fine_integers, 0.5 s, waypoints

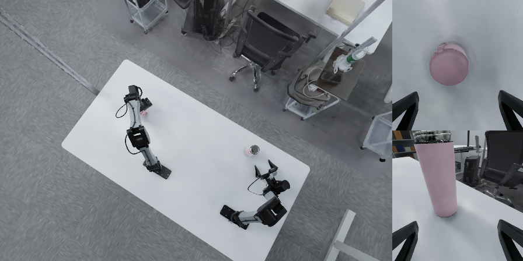R 391 -288 67, 59 79 -16, 80 -60 -3, 98. L 285 595 91, 2 -1 -100, 94 -35 2, 98. Camera 113 72 1493, 17 10 -98, 52 -85 1
39105,-28824,6700,-18213,-8787,-15269,9820,28529,59486,9140,25635,17835,159,9820

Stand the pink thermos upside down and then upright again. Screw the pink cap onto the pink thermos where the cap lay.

39827,-27692,5844,-16792,-9313,-15253,9820,28612,61631,8482,24915,19029,-102,9820
